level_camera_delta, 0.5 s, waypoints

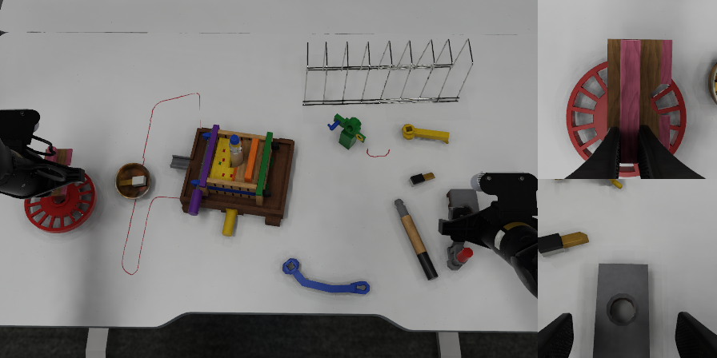R 337 793 299, 1 80 60, 100 -1 -1, 69. L -363 750 337, -3 96 28, 100 3 2, 12. Camera 853, -1 91 42, 100 1 0

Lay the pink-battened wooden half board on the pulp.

R500500499500500500501 L560480530501501501488
